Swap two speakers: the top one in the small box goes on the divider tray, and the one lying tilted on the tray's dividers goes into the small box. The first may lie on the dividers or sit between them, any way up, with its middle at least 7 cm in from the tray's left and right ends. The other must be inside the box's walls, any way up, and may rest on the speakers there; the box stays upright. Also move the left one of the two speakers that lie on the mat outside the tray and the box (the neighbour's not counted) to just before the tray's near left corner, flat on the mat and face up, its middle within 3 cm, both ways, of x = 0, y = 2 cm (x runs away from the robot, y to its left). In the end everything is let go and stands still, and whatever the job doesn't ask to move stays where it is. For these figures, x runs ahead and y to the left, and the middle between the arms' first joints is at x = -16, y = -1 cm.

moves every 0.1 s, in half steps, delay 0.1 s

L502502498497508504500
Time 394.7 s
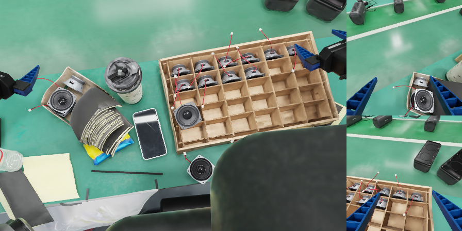C577 R590664338470562573593501537101e610648229 L409663324524560577596500470101e423641219

L505502497495516507500
L507504495492530515494e453454503
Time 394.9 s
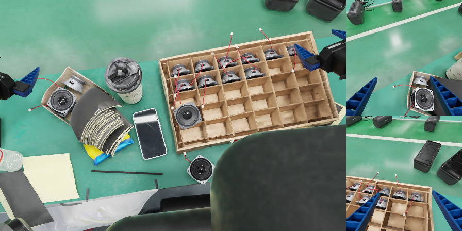C577 R590664338470562573593501537101e610648229 L409663323526561575594501467101e421640219

L511508492488540522494e442438509
L508514487486544526492
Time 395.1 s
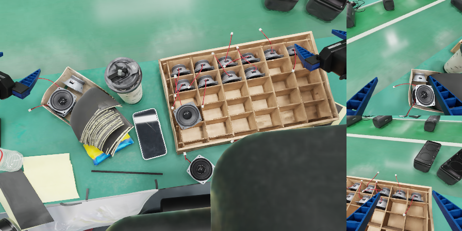C577 R590664338470562573593501537101e610648229 L411664323531565569589506455097e417635220

L512512488484548526495
L509508491486548526492e461432540
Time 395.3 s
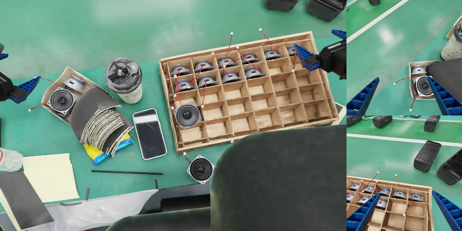C577 R590664338470562573593501537101e610648229 L412666321535572560579511440092e412629223

L509508493486548526494e465430541
L506514489484548526492
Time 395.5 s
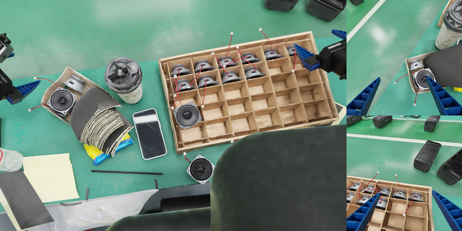C577 R590664338470562573593501537101e610648229 L413666320538578549565515426087e409623227

L511512492484550526495
L514516490486548526500
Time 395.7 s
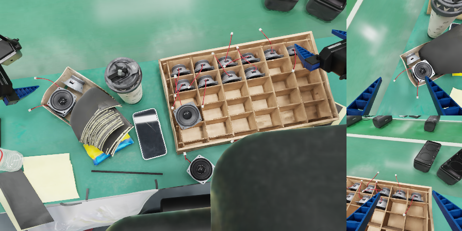C577 R590664338470562573593501537101e610648229 L414668318538585537549516414082e407618233

L514522488486548526500e493452541
L510528485484548526500e495450542
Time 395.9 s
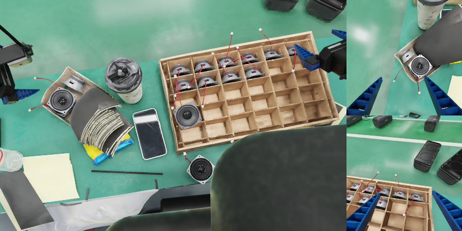C577 R590664338470562573593501537101e610648229 L415670317536590526531515406081e407614238

L508528487485548528500
L510528487486548526494
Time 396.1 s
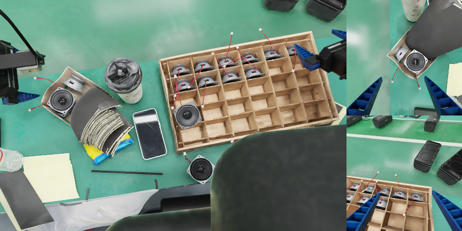C577 R590664338470562573593501537101e610648229 L416674315530594515512512401081e407609242

L510530489486550526494
L506528491486546526500
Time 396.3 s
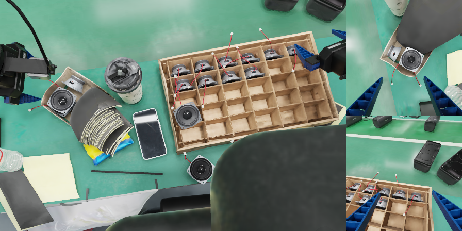C577 R590664338470562573593501537101e610648229 L417677314523597505493507401077e408607247

L506526491486544526500
L505518493491532519500
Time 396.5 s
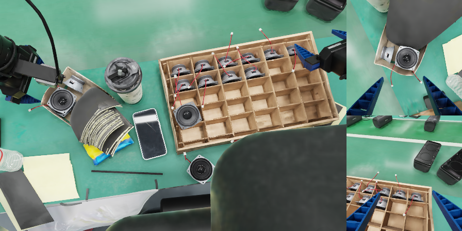C577 R590664338470562573593501537101e610648229 L418680313514599497476500403076e409605251

L507512497494520511500
L502506498497510506500
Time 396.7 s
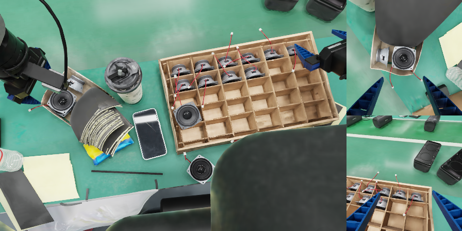C577 R590664338470562573593501537101e610648229 L418682312508599493466496406076e411604254

Le499488504
Le498488502
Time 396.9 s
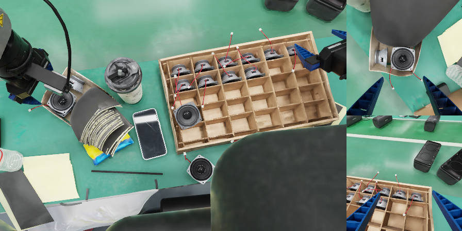C577 R590664338470562573593501537101e610648229 L419682312506599491464494407076e411603254

hold
hold
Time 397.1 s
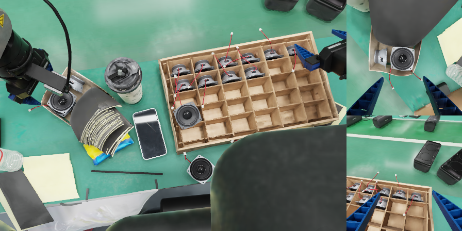C577 R590664338470562573593501537101e610648229 L418682312506599491463494407076e411602254

hold
L504512499
L511528496
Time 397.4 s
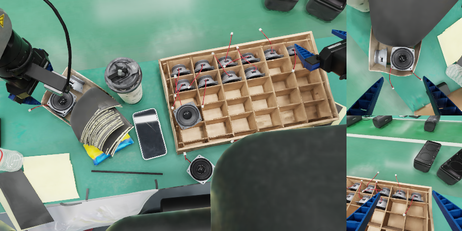C577 R590664338470562573593501537101e610648229 L419682312506599492464494407076e411602254

L516556488
L520576487498498500500e507516505
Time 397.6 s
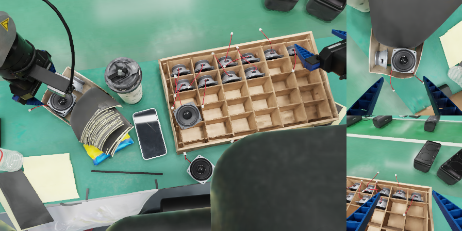C577 R590664338470562573593501537101e610648229 L420686312506600492464495407076e411604254

L514570486e507510507
L504552490
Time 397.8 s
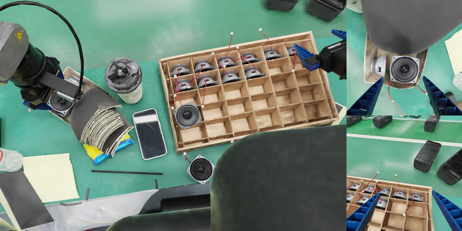C577 R590664338470562573593501537101e610648229 L422694311506599492464495407076e412605255

L503538496
L501534494
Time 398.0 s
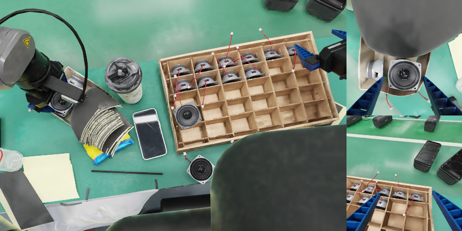C577 R590664338470562573593501537101e610648229 L423698311506599492465495407076e413607255

L499520496
L499508496
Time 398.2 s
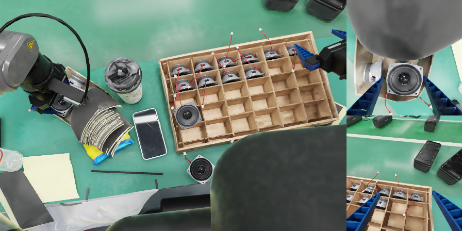C577 R590664338470562573593501537101e610648229 L423701310506599492465494407076e413608256

L498502498
L498502498
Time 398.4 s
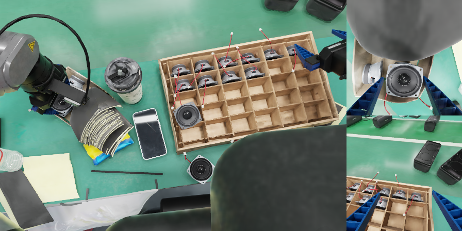C577 R590664338470562573593501537101e610648229 L423701310506599492465494407076e413608256

L498502498
L498502498
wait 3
L498500500500500500475
L498500500500500500475
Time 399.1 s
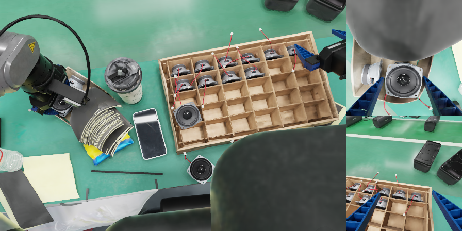C577 R590664338470562573593501537101e610648229 L423701310506599491465494407071e413608256

L500500500500500500486
L500500500500500500486
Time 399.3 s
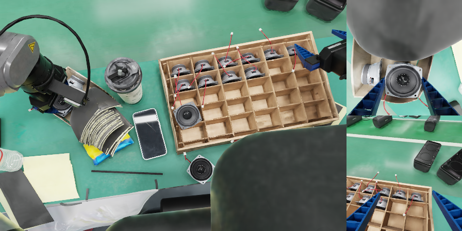C577 R590664338470562573593501537101e610648229 L423701310506599491464494407066e413608256

L500500500500500500486
L498486502
L498472502
L499446508
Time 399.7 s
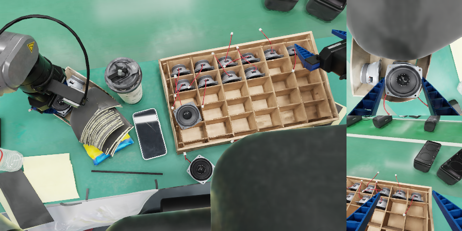C577 R590664338470562573593501537101e610648229 L422700309506599491464493407066e413608255

L500428512
L497400516
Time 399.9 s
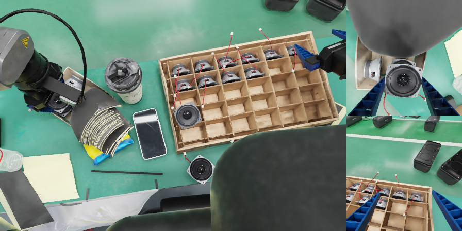C577 R590664338470562573593501537101e610648229 L422695309506599491464493407066e412605255

L497380516e488424502
L519372505e485416493
